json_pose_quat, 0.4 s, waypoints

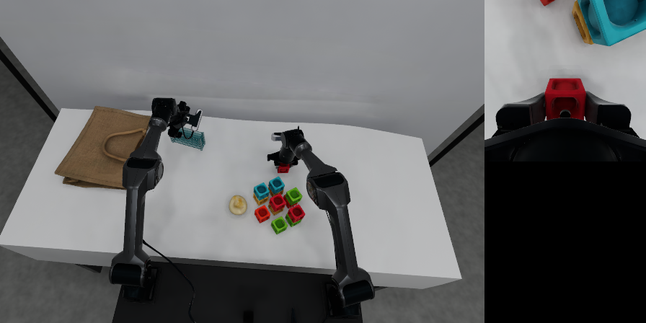R 486 -140 51, 7 1 -100, -12 99 0, 44. L 596 277 129, 38 -8 -92, 90 -21 38, 77. Camera -121 2 1101, 50 2 -86, 7 -100 2
{"right": {"position": [0.486, -0.140, 0.051], "rotation": [0.035, -0.058, 0.998, 0.004], "gripper": 0.044}, "left": {"position": [0.596, 0.277, 0.129], "rotation": [0.150, 0.768, 0.610, 0.126], "gripper": 0.077}}

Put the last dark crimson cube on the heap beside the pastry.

{"right": {"position": [0.445, -0.125, 0.132], "rotation": [0.038, -0.113, 0.993, 0.006], "gripper": 0.028}, "left": {"rotation": [0.150, 0.768, 0.609, 0.127], "gripper": 0.078}}
